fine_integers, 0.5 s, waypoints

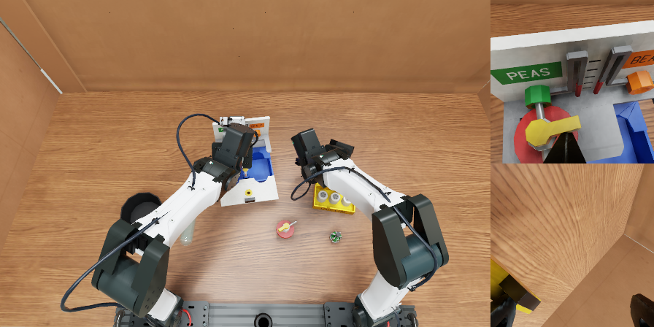R 399 -229 136, 47 -65 -59, 67 -17 72, 79. L 424 87 180, 74 -3 -67, -4 -100 0, 0. Camera -18 47 923, 46 1 -89, 1 -100 -1
39930,-22875,13570,18873,11422,892,7880,42358,8726,17951,28532,-574,12643,0

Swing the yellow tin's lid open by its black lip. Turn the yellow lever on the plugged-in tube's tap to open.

40559,-22643,13859,18995,11428,1080,7866,42358,8726,17951,28532,-574,12643,0
